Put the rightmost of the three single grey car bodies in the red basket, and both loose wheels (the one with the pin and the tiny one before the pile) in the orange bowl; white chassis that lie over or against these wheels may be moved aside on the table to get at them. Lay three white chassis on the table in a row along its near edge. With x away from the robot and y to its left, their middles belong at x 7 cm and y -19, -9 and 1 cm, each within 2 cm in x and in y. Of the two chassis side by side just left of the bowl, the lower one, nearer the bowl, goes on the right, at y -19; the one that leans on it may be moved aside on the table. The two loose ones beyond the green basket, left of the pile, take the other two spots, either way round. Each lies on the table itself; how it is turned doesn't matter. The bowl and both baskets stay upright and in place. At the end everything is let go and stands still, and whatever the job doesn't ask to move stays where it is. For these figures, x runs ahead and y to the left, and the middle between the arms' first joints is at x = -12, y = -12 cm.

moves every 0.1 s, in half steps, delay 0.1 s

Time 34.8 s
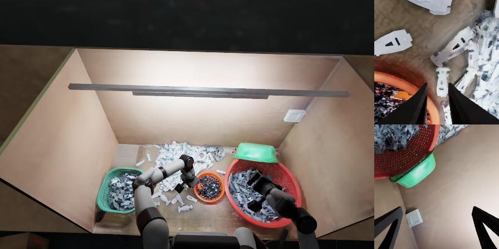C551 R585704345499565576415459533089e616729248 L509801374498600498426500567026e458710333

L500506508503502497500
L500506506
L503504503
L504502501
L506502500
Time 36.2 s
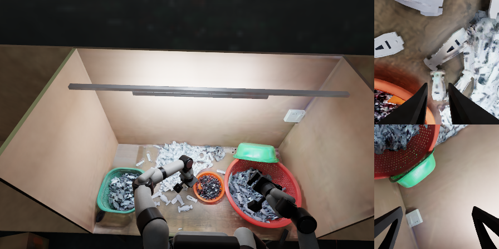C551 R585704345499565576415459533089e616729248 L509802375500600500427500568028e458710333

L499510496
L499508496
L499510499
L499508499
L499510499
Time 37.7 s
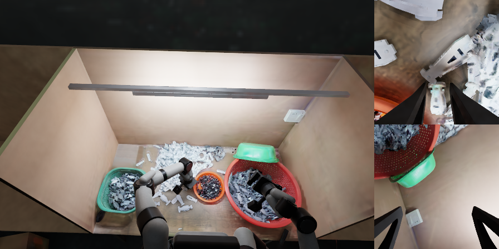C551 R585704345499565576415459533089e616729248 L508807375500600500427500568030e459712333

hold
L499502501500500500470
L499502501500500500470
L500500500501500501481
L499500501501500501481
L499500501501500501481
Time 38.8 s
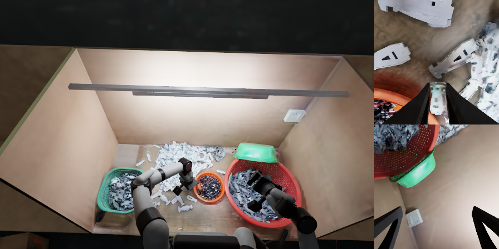C551 R585704345499565576415459533089e616729248 L507800370501600499428501569020e455708332

L483482503
L494496503
hold
hold
hold
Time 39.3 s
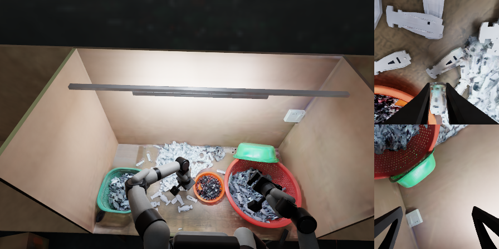C551 R585704345499565576415459533089e616729248 L504798370500600500427500568020e451704331

L511496491499490499490
L521494479499478499490
L527494470500470500490
L528492466501466501490
L529492464501462501490
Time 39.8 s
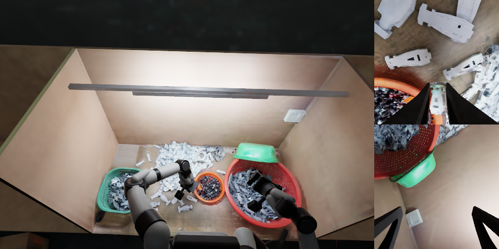C551 R585704345499565576415459533089e616729248 L511798363501600499415501552020e450703330

L529492464501462501490
L528494463500462500490
L527496462500462500490
L525498457500462500490
L525500455500462500490
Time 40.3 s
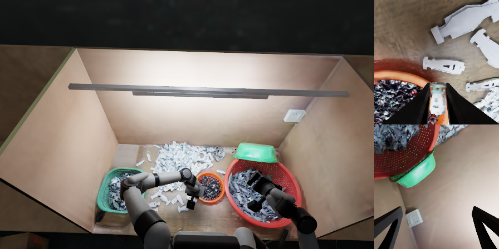C551 R585704345499565576415459533089e616729248 L520796354501600501402501519020e447702328

L526504450499462501490
L526504450497462500490
L528504449499464499490
L525506449499464499490
L525508449497462500490
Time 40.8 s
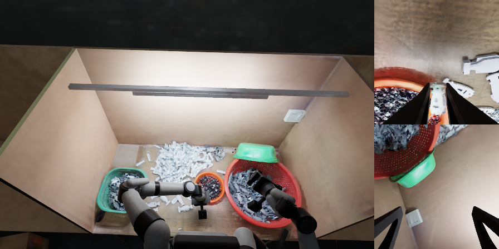C551 R585704345499565576415459533089e616729248 L527797342501600501401501485020e446707326

L528506449497462500490
L531506446499464499490
L535504445500466497490
L535504447500464497490
L536504449500464497490
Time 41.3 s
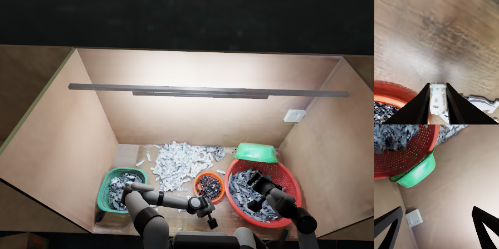C551 R585704345499565576415459533089e616729248 L532799330499600500413500450020e449716325

L536508449500466497490
L535510450500468497490
L529512462500472497490
L524514473500478497490
L517522486501488499490
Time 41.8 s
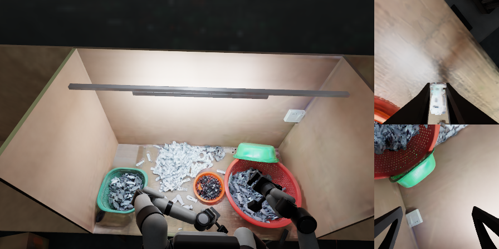C551 R585704345499565576415459533089e616729248 L538802320500600500431500428020e457726325

L513528487
L508520494
L507512501
L507504504503500497514
L507500504503500497514
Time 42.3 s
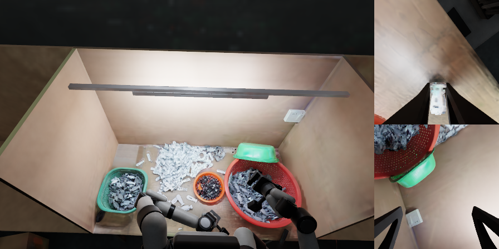C551 R585704345499565576415459533089e616729248 L539806318500600499432499427020e459731324

L507498504503500497512
L509498506
L509498506
L504498504
hold
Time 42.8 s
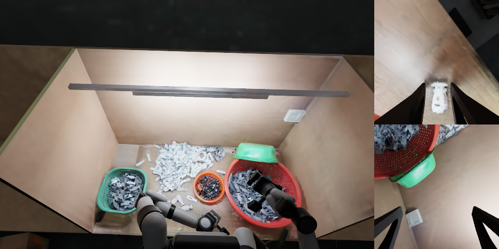C551 R585704345499565576415459533089e616729248 L539806318500600500432500427031e459730324

L501488501
L500476500
L500458500
L497446503
L497466503
L497488503
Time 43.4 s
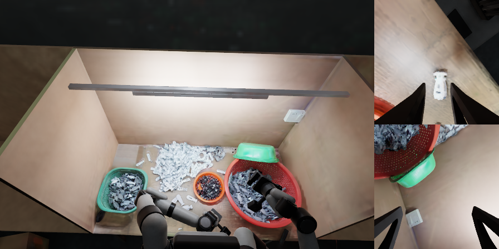C551 R585704345499565576415459533089e616729248 L540798318502600500432502427031e459727326

L496498501
L494500500
L496500499
L496500499
hold
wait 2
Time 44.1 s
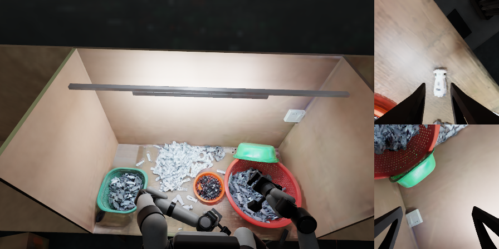C551 R585704345499565576415459533089e616729248 L540798318501600500432501427031e458727326

L486498511499490499500
L472496520499478496500
L458498529499468493505
L455502526496466493505
L452502529496464493505
L454502527497464492500
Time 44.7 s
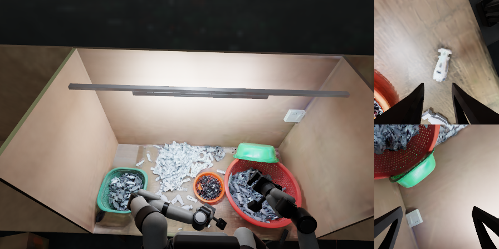C551 R585704345499565576415459533089e616729248 L532796326506600500452504412036e449728321

L452502523494464492500
L452502523494464492500
L451504525496464493505
L451506522496464493505
L452504523496464493505
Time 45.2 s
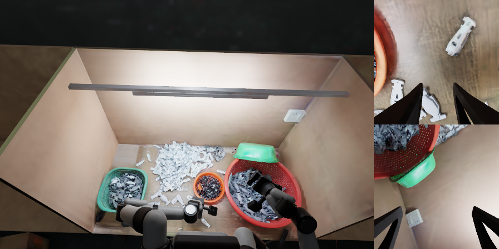C551 R585704345499565576415459533089e616729248 L521795334514599502482504402040e439732311

L455502520496466493500
L472504509496480496500
L476508504496482496500
L475506512497480494500
L472506514499478496500
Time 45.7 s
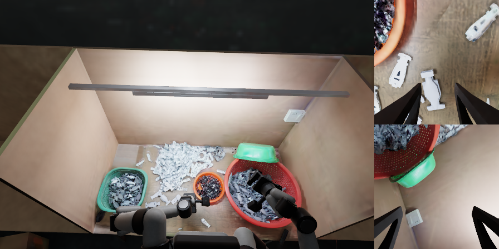C551 R585704345499565576415459533089e616729248 L513794340519598503504503400042e434736304

L483508500497488497500
L491512497499494499500
L492516500499494499500
L492516503
L492516500499496499500
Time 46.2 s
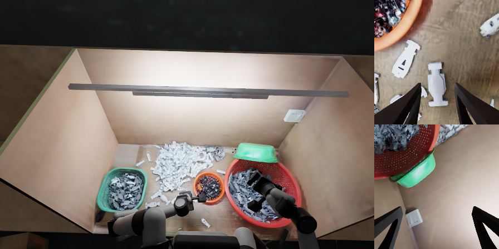C551 R585704345499565576415459533089e616729248 L510796341520598504513501401042e432738300

L494514500
L493514499500496500500e497500494
L494514500
L492512503
L493508504
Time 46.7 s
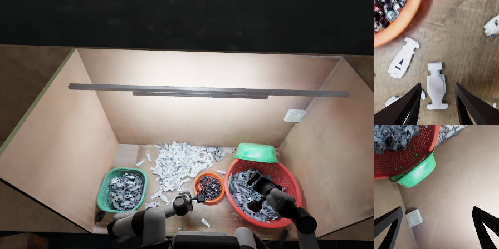C551 R585704345499565576415459533089e616729248 L509798342521598504515501401042e432739299

L497506500
L497506500
L497504500
L497504500
L499504499
hold
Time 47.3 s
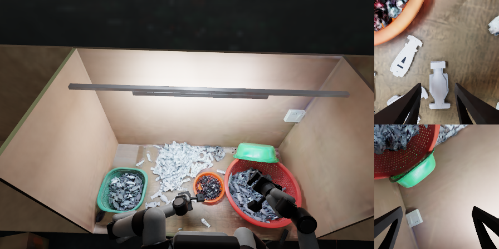C551 R585704345499565576415459533089e616729248 L509799342521598504515501401042e432740298

hold
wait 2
L499514499500496500500
L499528499
L500532497
L503526500
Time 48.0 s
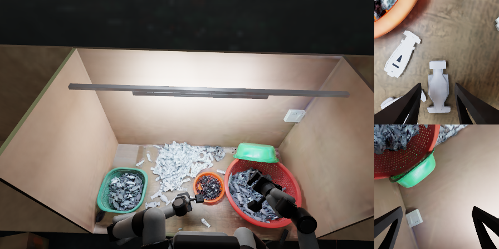C551 R585704345499565576415459533089e616729248 L508804341520598504517500401042e432741297

L503514503
L504508501
L506500506501498499460
L504498504501498499460
L504496504501500499472
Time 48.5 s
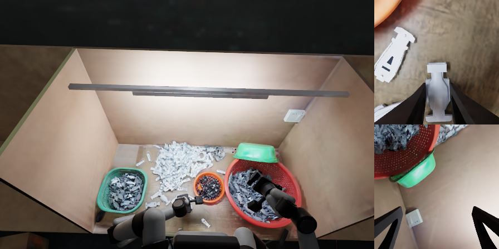C551 R585704345499565576415459533089e616729248 L508806341520598504517500401030e432743295

L503496503501500499472
L501496504501500499472
L504484504
L504472504
L507454507
L511442508
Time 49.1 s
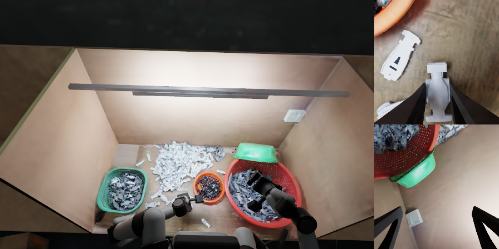C551 R585704345499565576415459533089e616729248 L508802342520598505518501402030e432742296

L509460506
L507482504
L501498496
L503498494
L503498494
L503500494
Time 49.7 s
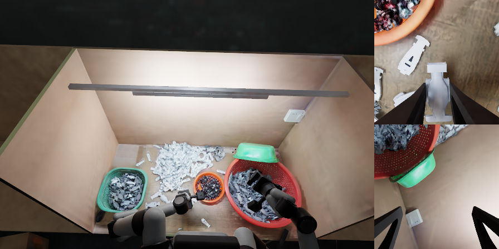C551 R585704345499565576415459533089e616729248 L509797344520598506517502402030e432739300

L501500496
hold
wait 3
L514486506500502500490
L527472512500506500490
L540454528501508499490
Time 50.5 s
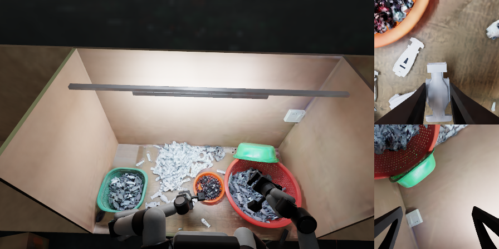C551 R585704345499565576415459533089e616729248 L512795343521598503515500401030e434738303

L540450534503508500490
L547446532504510499490
L547446532503510500490
L546446531503510500490
L547446532504510499490
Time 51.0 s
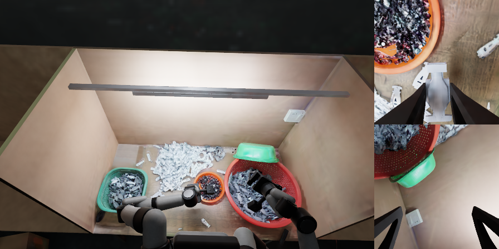C551 R585704345499565576415459533089e616729248 L523782349522598502507500400030e442731316

L546448531501510499490
L546448531501510499490
L550448532503510500490
L554448533504510499490
L558454529504510499490
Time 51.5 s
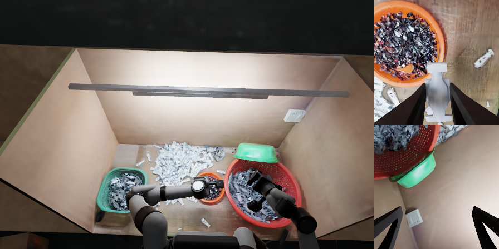C551 R585704345499565576415459533089e616729248 L535771355522597499499499400030e452723327

L561460526503510497490
L567466523503512497490
L570468523503512497490e557468528
L572474521501512499490e560470525
L574476528506510497490
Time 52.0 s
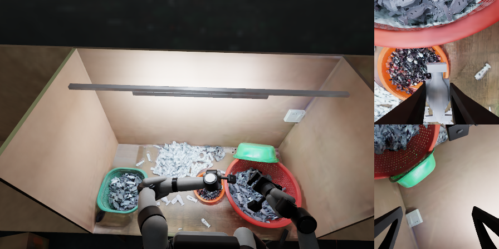C551 R585704345499565576415459533089e616729248 L551765359523597496490498401030e465718334

L577484519504512496490
L577488516503512497490
L575488518504510499490
L575486518504510499490
L576490513503510497490
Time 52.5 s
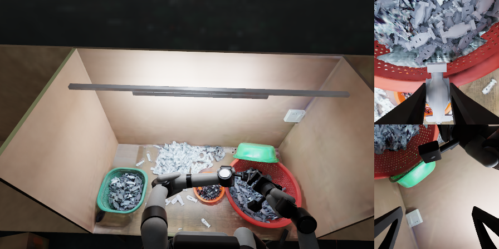C551 R585704345499565576415459533089e616729248 L569763362523597494481499402030e481715336

L575494515503510497490
L575504512504512496490e564486495
L575512509504512496490e564490492
L567526504503506497490
L564534501
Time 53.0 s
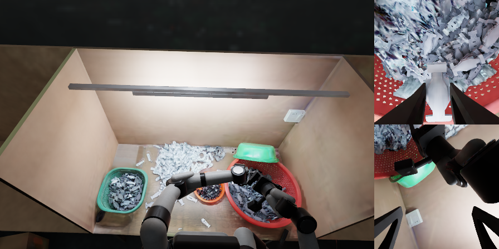C551 R585704345499565576415459533089e616729248 L586766364525597493474500404030e496714335

L551550494
L542556491
L532556493
L527552495
L518544498
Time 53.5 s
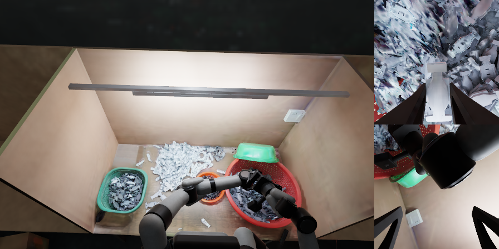C551 R585704345499565576415459533089e616729248 L596780362525597493474500404030e507718330

L514538500
L510534504
L509536503
L506536503
L503538503
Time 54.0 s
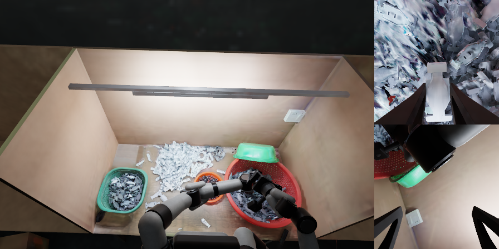C551 R585704345499565576415459533089e616729248 L598788362525596493473500404030e510721328

L499530504
L497520506
L496512507501500501517
L496510507501500501517
L496506507501500501516
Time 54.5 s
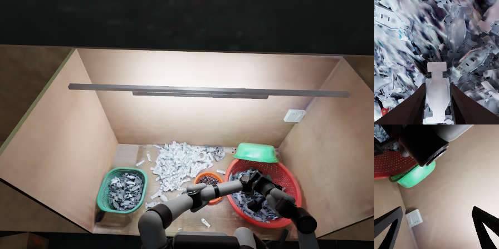C551 R585704345499565576415459533089e616729248 L599792361525596493473500404042e512723327

L497504506
L496504507
L496504507
L499502504
L500486503
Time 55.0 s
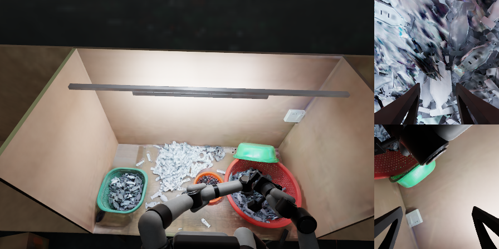C551 R585704345499565576415459533089e616729248 L599792362525597493472501404045e511722327

L497470503
L492448509
L485434513
L486458511
L490490507
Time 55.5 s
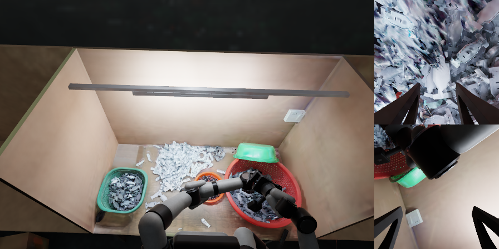C551 R585704345499565576415459533089e616729248 L598780363526596495471503404045e509719329

L493506501
L493506499
L496502499
L496502499
L496502499
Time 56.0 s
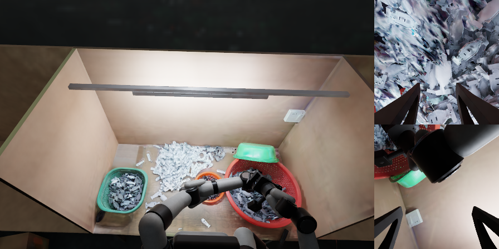C551 R585704345499565576415459533089e616729248 L598781363525597494471502404045e509719329

hold
hold
hold
hold
L493476504500498500500
L487454507500494500500
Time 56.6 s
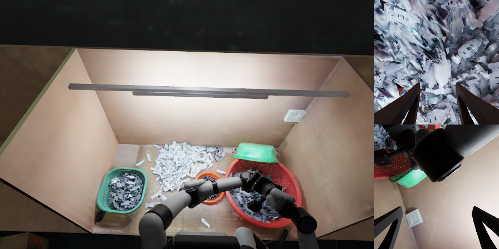C551 R585704345499565576415459533089e616729248 L596781363525597493473500404045e508718330

L483436517503492500500
L478434517503494500500
L485460513
L492488509
hold
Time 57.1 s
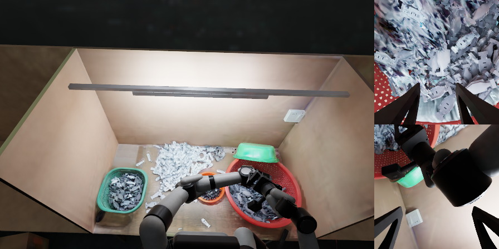C551 R585704345499565576415459533089e616729248 L593769366526597496477502403045e505714333

hold
hold
hold
L485492516500496500500
L466486531500492500500
L448484544501488499500
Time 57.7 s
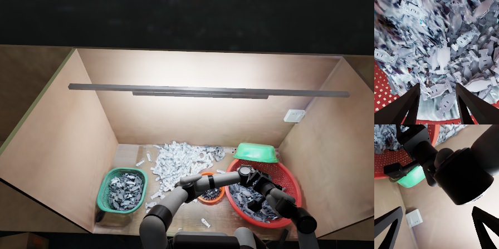C551 R585704345499565576415459533089e616729248 L590768368525597495479501402045e502714334

L442486544501488499500
L435490537500490500500
L434490533501488501500
L431494528501488501500
L431496522500490500500
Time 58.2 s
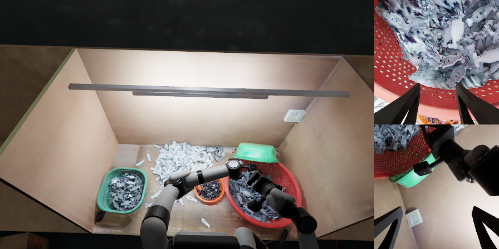C551 R585704345499565576415459533089e616729248 L575766376526597498489501401045e489714336

L427500521500488500500
L427502521501486501500
L428504519500486500500
L428504519501486499500
L428510519501484499500
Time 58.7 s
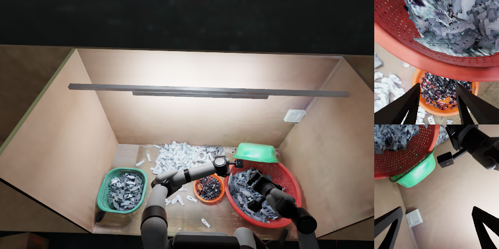C551 R585704345499565576415459533089e616729248 L557765380526596501500501400045e475716336

L428514519503484497500
L428514519501484496500
L428514519501484496500
L428516519503484497500
L429516518503484497500
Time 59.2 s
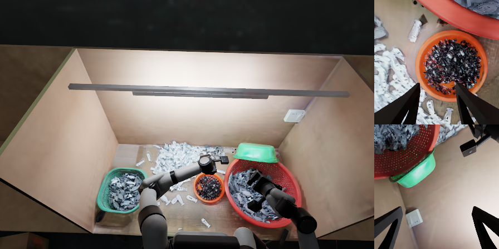C551 R585704345499565576415459533089e616729248 L540768384529595505513502401045e461721332

L429516518501482496500
L429518518501482496500e450512476
L428518516503484497500e452510475
L427516518503484497500
L429514520504484496500
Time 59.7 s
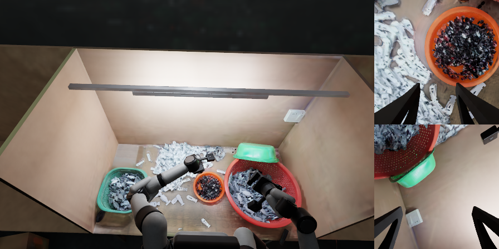C551 R585704345499565576415459533089e616729248 L522771388532594510528501404045e449725327

L431516519503484497500
L434518516503484497500
L434516516503484497500
L432516515503484497500
L432516515504484496500
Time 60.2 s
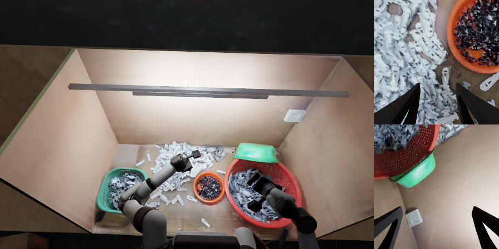C551 R585704345499565576415459533089e616729248 L505774393532593517542501409045e441729320

L434518516504486496500
L434520516501486496500e473508473
L435520518501486496500e477506478
L432516523503484497500
L431520522503482497500
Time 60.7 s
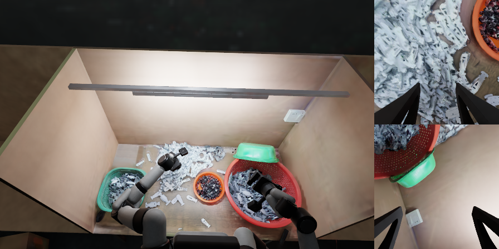C551 R585704345499565576415459533089e616729248 L488777398534591523554501416045e435732313

L435522523503484497500
L438522526503480497500
L438522529503476497500
L444522529506470497500
L451522530508464497500
